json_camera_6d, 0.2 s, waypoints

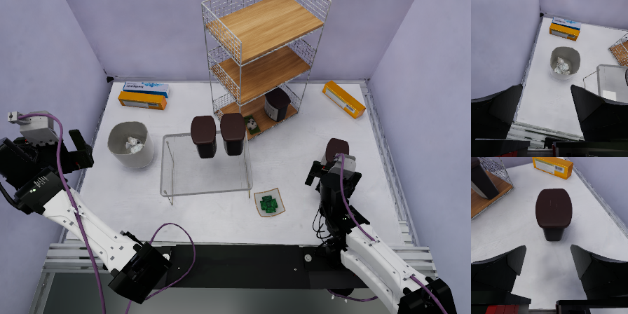R 311 55 932, 29 -63 72, 95 27 -14, 91. L -434 -18 738, -14 -57 81, 99 -15 7, 89. Camera 940, -2 -49 -87
{"right": {"position": [0.311, 0.055, 0.932], "rotation": [0.107, -0.729, -0.677, 0.951, 0.273, -0.143], "gripper": 0.091}, "left": {"position": [-0.434, -0.018, 0.738], "rotation": [-0.080, -0.807, -0.585, 0.986, -0.148, 0.070], "gripper": 0.089}}

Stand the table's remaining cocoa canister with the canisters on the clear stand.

{"right": {"position": [0.320, 0.065, 0.944], "rotation": [0.103, -0.766, -0.635, 0.949, 0.268, -0.169], "gripper": 0.091}, "left": {"position": [-0.434, -0.018, 0.738], "rotation": [-0.079, -0.807, -0.585, 0.987, -0.148, 0.070], "gripper": 0.089}}
